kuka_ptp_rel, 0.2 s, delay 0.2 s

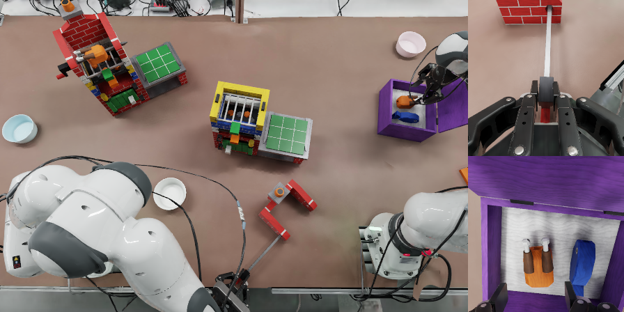R joints -19 11 1 -130 14 137 64, 509 -661 129, 0 16 -99, -100 3 0, 68. L joints -79 40 -46 -127 96 106 -148, -143 -4 41, 58 -51 -63, -68 -74 -4, 19. Camera -68 31 1063, 32 0 -95, 1 -100 0

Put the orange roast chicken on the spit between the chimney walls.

R: PTP_REL {A1 0.23, A2 1.87, A3 0.19, A4 -0.28, A5 0.58, A6 2.12, A7 -0.37}
R: GRIP(67.6)
L: GRIP(0.1)
